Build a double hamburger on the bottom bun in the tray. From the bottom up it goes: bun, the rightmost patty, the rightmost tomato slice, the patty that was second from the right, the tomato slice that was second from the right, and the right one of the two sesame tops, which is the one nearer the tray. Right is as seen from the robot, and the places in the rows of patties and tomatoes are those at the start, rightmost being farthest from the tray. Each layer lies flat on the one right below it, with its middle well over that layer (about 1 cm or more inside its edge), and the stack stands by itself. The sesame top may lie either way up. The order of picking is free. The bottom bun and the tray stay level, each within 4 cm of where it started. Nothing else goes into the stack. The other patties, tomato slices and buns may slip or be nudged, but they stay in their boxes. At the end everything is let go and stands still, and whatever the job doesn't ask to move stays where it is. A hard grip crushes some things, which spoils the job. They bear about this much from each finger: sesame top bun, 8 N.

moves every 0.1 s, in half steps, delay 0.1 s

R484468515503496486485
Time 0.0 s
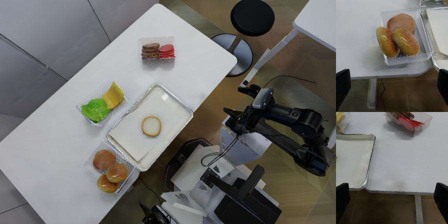C576 R566643295431552550561505579100 L473650193439561551568506573100

R470434529508492473485
R448428550512486466477
R432438565515484464484
R416470583512482464478
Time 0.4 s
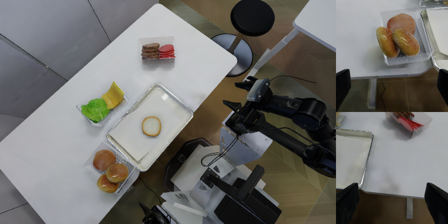C576 R561636300438562548557494582074 L473650193439561551568506573100

R406492595514480465484
R392520607511478468477
R386538621511478468484
R383560636511476468477
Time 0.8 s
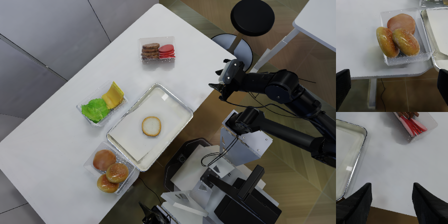C576 R546638316448574543545481587044 L473650193439561551568506573100

R382572645509476469484
R381568654508476471478
R383560658506474472485
R391544658504474475490
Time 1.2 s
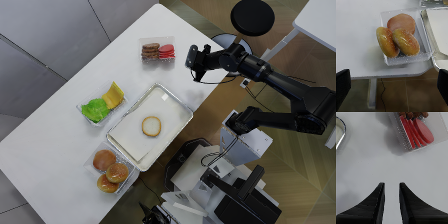C576 R527652339461584537527472592013 L473650193439561551568506573100

R398536657502474476500
R411538650498472474500
R424542641495472472500
R446540617494474476500
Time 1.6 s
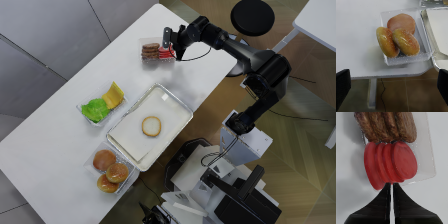C576 R509661366469590532509470595003 L473650193439561551568506573100

R464536592493478479500
R480526566495482483500
R487520548496486487500
R496508525497490491500
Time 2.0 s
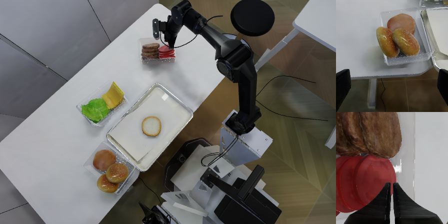C576 R502668382475594525494473596003 L473650193439561551568506573100

R501500513499494496500
R503494506
R503492503
R503492503
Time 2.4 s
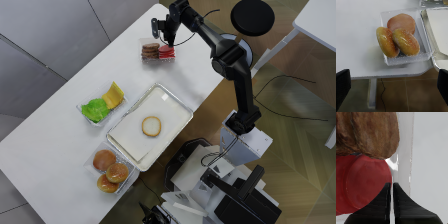C576 R502670384477595523491475596003 L473650193439561551568506573100

R503494503
R501494501
R501496501
hold
